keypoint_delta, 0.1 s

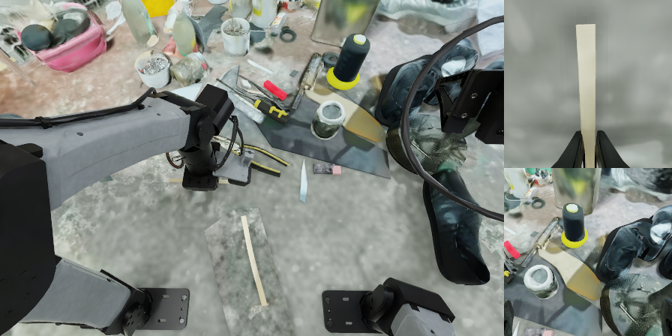R 284 239 214, 3 52 85, 100 -2 -2, 98. L -104 538 208, -1 100 0, -5 0 -100, 11. Camera 551, -1 92 40, 100 1 0

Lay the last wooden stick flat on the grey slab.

R500500500 L499514498496499495495501475
